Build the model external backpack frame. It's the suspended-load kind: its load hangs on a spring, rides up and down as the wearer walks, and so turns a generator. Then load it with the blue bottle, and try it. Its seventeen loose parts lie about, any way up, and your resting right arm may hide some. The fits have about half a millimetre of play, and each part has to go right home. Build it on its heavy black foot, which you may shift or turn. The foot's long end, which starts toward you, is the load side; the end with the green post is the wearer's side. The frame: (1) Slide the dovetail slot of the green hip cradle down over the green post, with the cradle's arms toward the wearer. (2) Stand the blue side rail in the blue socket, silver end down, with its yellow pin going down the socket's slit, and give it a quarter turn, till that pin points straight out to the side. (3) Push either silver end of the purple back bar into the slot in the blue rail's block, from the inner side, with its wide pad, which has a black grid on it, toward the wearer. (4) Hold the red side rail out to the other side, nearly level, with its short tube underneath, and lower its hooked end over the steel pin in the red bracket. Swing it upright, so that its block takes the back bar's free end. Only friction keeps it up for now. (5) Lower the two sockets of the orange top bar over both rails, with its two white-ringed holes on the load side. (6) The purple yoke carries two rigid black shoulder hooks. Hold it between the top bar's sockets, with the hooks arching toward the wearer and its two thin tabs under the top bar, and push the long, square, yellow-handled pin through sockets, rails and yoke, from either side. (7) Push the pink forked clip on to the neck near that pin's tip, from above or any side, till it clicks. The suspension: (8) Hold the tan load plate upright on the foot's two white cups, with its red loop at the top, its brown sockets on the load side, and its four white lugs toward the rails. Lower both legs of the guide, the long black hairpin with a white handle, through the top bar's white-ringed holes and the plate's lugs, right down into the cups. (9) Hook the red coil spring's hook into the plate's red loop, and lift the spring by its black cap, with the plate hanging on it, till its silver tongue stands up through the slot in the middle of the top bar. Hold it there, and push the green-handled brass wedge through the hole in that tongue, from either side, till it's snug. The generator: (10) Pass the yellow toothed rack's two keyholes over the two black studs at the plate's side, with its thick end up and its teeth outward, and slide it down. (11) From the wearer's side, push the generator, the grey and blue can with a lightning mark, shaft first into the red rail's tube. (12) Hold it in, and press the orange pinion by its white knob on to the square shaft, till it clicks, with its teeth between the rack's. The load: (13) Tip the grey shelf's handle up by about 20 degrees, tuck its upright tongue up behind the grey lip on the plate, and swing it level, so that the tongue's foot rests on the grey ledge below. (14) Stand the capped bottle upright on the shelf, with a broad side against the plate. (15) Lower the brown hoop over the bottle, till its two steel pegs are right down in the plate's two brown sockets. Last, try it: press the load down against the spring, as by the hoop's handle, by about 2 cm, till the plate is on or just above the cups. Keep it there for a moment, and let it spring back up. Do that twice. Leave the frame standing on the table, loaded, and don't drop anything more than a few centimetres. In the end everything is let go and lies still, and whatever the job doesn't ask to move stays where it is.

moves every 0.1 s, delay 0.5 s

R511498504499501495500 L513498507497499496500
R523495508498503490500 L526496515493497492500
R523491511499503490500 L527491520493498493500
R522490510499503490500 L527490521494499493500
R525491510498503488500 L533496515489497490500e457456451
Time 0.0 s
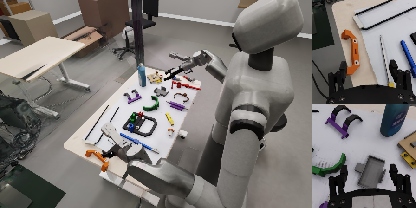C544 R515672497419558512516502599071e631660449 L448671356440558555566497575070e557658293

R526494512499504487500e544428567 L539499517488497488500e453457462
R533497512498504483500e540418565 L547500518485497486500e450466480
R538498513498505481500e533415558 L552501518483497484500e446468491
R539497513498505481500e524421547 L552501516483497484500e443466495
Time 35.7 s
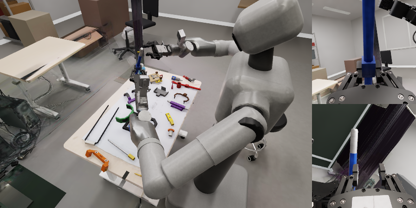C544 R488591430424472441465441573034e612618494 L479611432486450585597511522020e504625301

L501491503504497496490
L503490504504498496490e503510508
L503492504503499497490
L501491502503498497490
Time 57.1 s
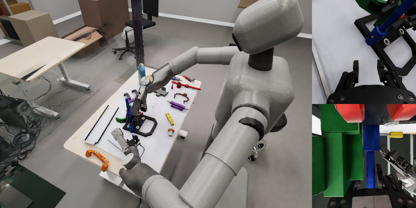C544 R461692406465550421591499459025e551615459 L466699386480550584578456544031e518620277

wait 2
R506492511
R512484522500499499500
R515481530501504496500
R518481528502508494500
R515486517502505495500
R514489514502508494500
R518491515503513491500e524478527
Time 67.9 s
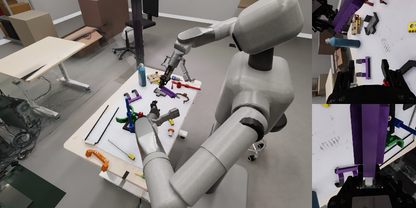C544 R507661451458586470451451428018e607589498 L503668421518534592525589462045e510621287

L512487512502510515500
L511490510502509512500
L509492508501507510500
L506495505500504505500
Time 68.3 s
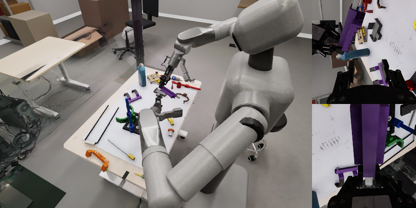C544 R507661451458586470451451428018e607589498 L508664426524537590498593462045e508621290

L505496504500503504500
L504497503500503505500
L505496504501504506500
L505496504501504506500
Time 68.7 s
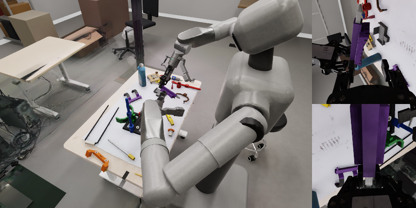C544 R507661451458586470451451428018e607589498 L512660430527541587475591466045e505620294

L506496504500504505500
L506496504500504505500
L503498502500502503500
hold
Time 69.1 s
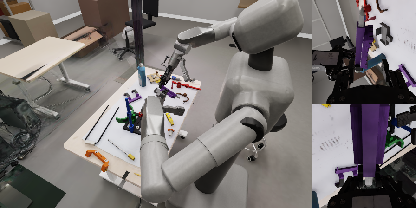C544 R507661451458586470451451428018e607589498 L514658432528543586467589467045e504619296

hold
hold
hold
hold
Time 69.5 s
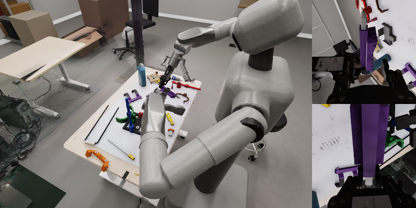C544 R507661451458586470451451428018e607589498 L516657433529544585460586469045e503619298

hold
L504504508
L506508515
L507509516
L504507510500500501500
L503506509
L502506509
L502506508
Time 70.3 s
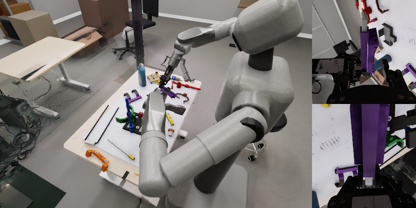C544 R507661451458586470451451428018e607589498 L517658435529544585459586469045e502619300

L501504506
L501504505
L502504506
L502505506
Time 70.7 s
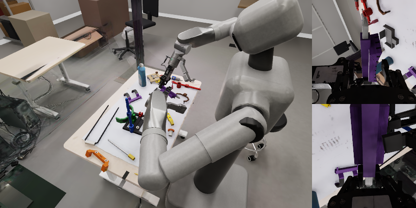C544 R507661451458586470451451428018e607589498 L519660440529545585458585470045e502621304

L502504506
L500503503500500500460
L500502501500500500460
L499501501500500500467
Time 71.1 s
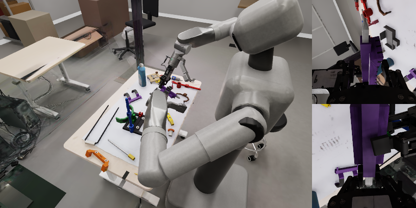C544 R507661451458586470451451428018e607589498 L519661442529545585458585470045e501622307

L500501501500500500477
L500501500500500500477
L500501500500500500477
hold
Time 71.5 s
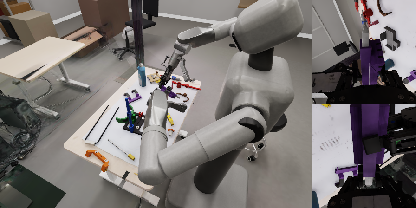C544 R507661451458586470451451428018e607589498 L520662444529545585458585469029e501623309

hold
hold
hold
R500500500500500500514
R500500500500500500512
R500500500500500500510
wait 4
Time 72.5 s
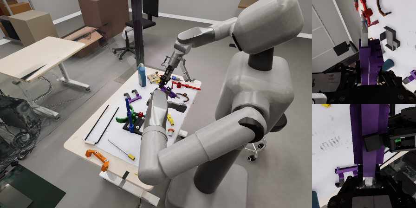C544 R507661451458586470450451428023e607589498 L520663444529545585458585469024e501623309

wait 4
R505489504
R510479508
R511472511
R511472511
R506483507
R501493503
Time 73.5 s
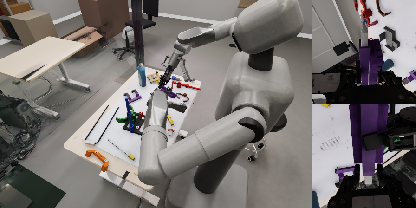C544 R508661451459586470450451428029e608588498 L520663444529545585458585469024e501623309

hold
hold
hold
L490493491499504504490
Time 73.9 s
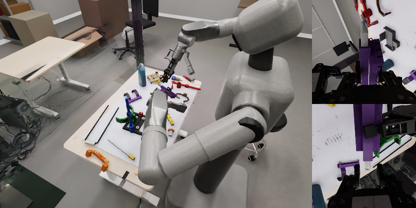C544 R512651454459586470450451428029e614587498 L520663444529545585458585469024e501623309

L481487481497508508490
L474485481497507509490
L473486481497508510490
L472486479496511511490
L476489486498507508490
L478491489498507509490
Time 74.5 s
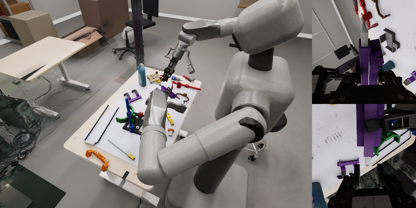C544 R512650455458586470451451428029e615587498 L519661441532547582454584470024e501621308

L479494484496511512490
L476492486495512513490
L479493490495512513490
L482496493496512513490
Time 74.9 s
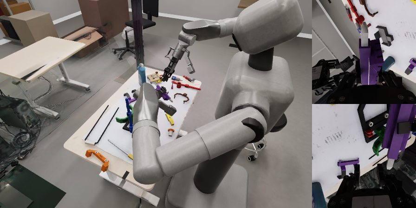C544 R512650455458586470450451428029e615587498 L510656433536555575439575474024e498613306

L485498495496513513490
L488500497495513512490e493470517
L489502499495512512490e494463518
L486506499495512514490
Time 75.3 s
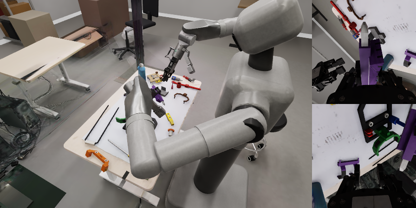C544 R512650455458586470450451428029e615587498 L502654427537566565424562481024e496607308

L488508501495513514490
L489510504495513513490
L488511505495513513490e501471528
R493509490500504504500 L486513505495512512490e502473528
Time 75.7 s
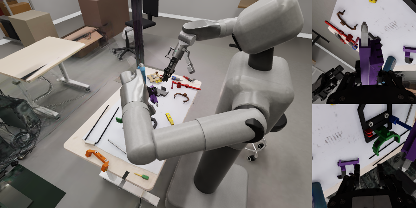C544 R512650455458586470450451428029e615587498 L497654425536576554412547494024e494600314

R486518481501508509500 L483514504495511512490
R491520477501506508500 L486512503496508509490
R491521476501506508500 L483515504496508508490
R487523475501508510500 L477519506496510510490
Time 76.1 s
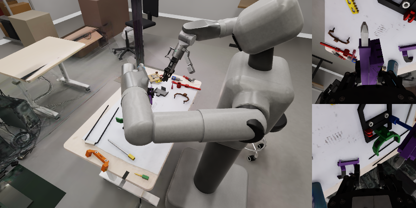C544 R512650455458586470450451428029e615587498 L492657426530586542405529509024e493590323

R492522475500506507500 L480518505496508509490
R494520476500505505500 L479518505497507507490
R490519478501507507500 L473521506497507508490
R490521475501506508500 L470525505496507508490
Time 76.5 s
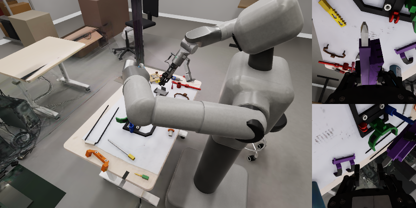C544 R506655450445580477449446433029e613589498 L487662428522592533404515522024e494583333

R496515482500503504500e482517497 L483517503497505505490
R495517480500504505500e478521495 L494507500
R488518480501508509500 L499502499
R492522474500506507500 L499501498
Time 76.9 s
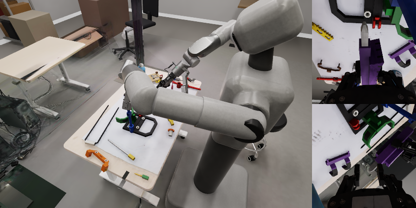C544 R501662442433573486449441438029e606593498 L478669431514595527406505534024e495583342

R497515484500502503500 L499501498
R497512488500502502500 L499501498
R493510491501504504500 L498501498
R495512488501503503500 L498501498
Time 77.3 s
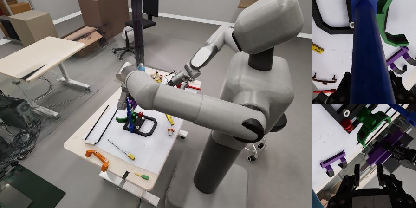C544 R496667436424564494450436442029e597599497 L472674432510597523408500539024e497586348

R496510490500502503500 L498501499
R497508492500502502500 L498501499
R498507493500502502500 L498501499
R497506493e495514494
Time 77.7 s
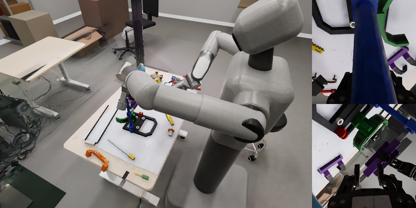C544 R494672430419559499451432445029e588605493 L472674432510597523408500539024e497586348

R497507494501501502500e497515494
R497506495
R499506494500501501500
R499503497
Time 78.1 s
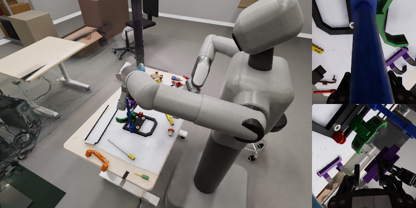C544 R492675427417555503452430447029e582610490 L472674432510597523408500539024e497586348

R500503498
hold
hold
hold
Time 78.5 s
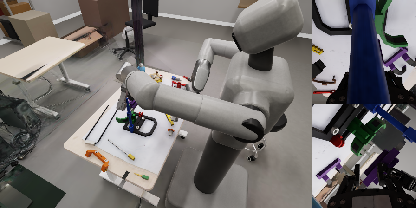C544 R491677425415553505453430447029e580614488 L472674432510597523408500539024e497586348

hold
hold
L500499497
L500499494500499500490
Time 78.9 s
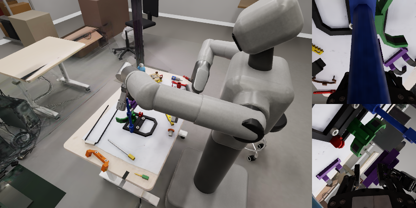C544 R491677425415553505453429447029e579614487 L472675432510597523408500539024e497586348

L499499495
L499498497
L499498499
L499498500
L499498500
hold
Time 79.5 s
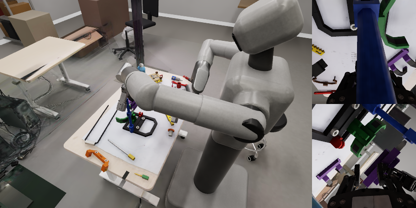C544 R491678425415553505453429447029e579615487 L472675431510597523408500539024e496586347

L499498500
hold
hold
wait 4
L499500498
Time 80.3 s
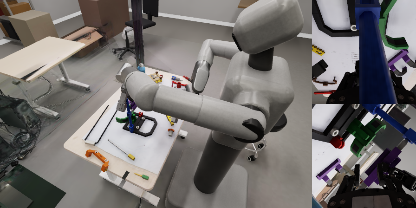C544 R491678425415553505453429447029e579615487 L472674430510597523408500538024e496585347

L498500496
L498500496
L498500496
L498501495
L497501494
L498501496
hold
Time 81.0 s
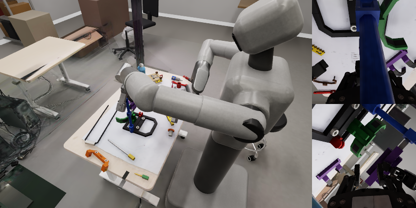C544 R491678425415553505453429447029e579615487 L471674429510597523407500538024e496585346

hold
hold
L499501497500500500506
L498501495
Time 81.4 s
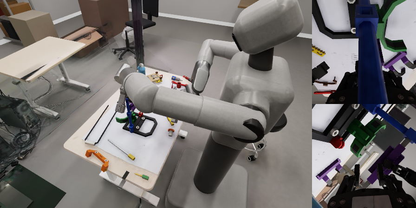C544 R491678425415553505453429447029e579615487 L471674428510597523407500538024e496585344

L497500494
L497500494
L497500494
L496501493
L496501492
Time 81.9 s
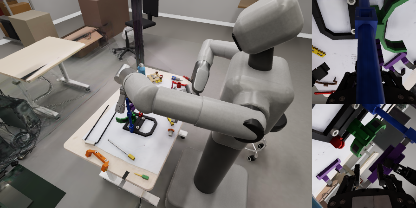C544 R491678425415553505453429447029e579615487 L470674427510597523407500538024e495585344

L498501494
L499500497
hold
hold
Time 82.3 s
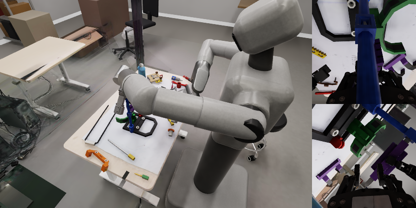C544 R491678425415553505453429447029e579615487 L469674425510597524407500538024e495584342

hold
hold
hold
hold
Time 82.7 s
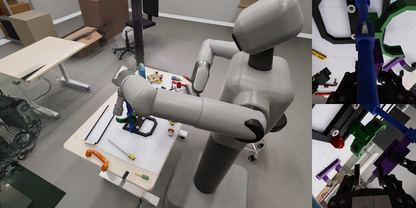C544 R491678425415553505453429447029e579615487 L469674423510597523407500538024e495584340

hold
hold
L500501499500500500509
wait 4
L500500500500500500514
hold
L501500501500500500496
L501500501500500500490
L501500501500500500492
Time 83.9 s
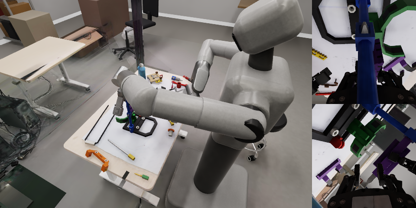C544 R491678425415553505453429447029e579615487 L469674423510597523408500538024e495584340

hold
hold
hold
hold
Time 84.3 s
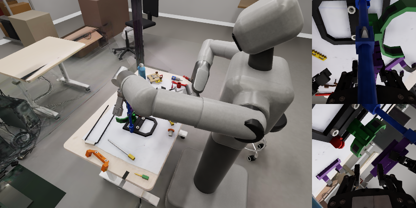C544 R491678425415553505453429447029e579615487 L468674423510597523407500538030e495584340

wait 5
L500500500500500500510
L500500500500500500510
L500500500500500500507
hold
hold
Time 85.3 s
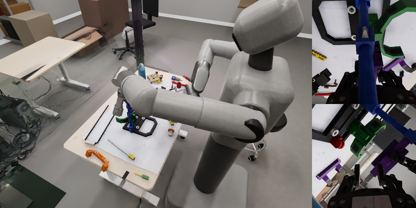C544 R491678425415553505453429447029e579615487 L468674423510597523407500538026e495584340

hold
hold
hold
hold
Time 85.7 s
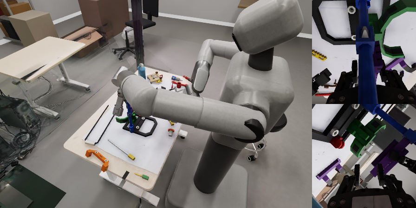C544 R491678425415553505453429447029e580614488 L468674423510597523407500538035e495584340

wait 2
R510502511501498496500 L499492499
R520505522501496492500 L499484497
R523505531501497492500 L497480496
R523504531502497492500 L496480495
R524504530502496492500 L496481495
R522503529502496492500 L496481495
R523504530502497492500 L498488497
R523503530502497492500e539490506 L498495499
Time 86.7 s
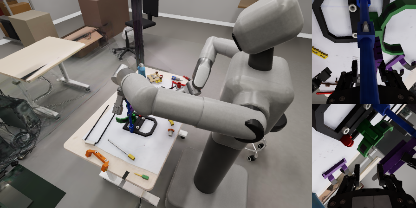C544 R496680429419559502450434444029e586611491 L469671422510597523408500538035e495582339

R523504530502497492500e538492504
R522504530502497492505
R523504530502497492505
R522503531502497493500
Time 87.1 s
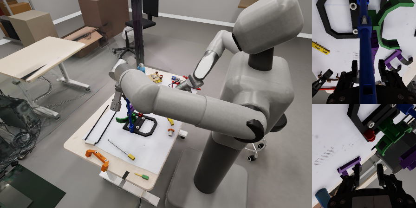C544 R506682440427568499446442439029e600605497 L468664421510597523408500538035e495578338

R522504531502497492500
R523504531502497492500
R522504531502497492500
R522504531502497492500
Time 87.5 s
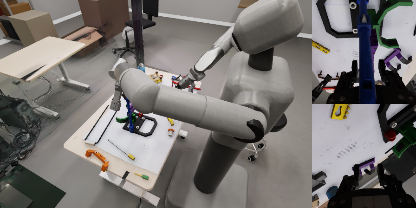C544 R515685451436577496444450434031e614601498 L468663421509597523408500538035e495578337

R522504531502497492500
R522504531502497492500
R522504531502497492500
R523504531502497492500
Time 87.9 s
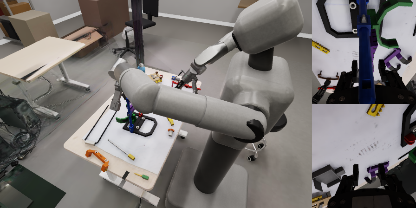C544 R525687462447584494443459429033e625597497 L467663421510597523407500538035e495578337

R522504530503497493500
R521504530503497493500
R522504529502496492500
R522503530502497492500
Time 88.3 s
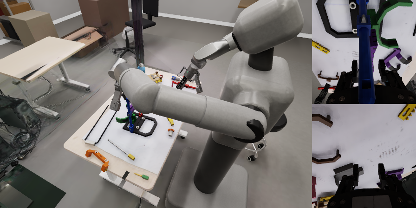C544 R535689473458591493443468424033e632596496 L467663421510597523407500538035e495578337

R522504530502497492500
R522504530502496492500
R522504529502497492500
R522504529502497492500
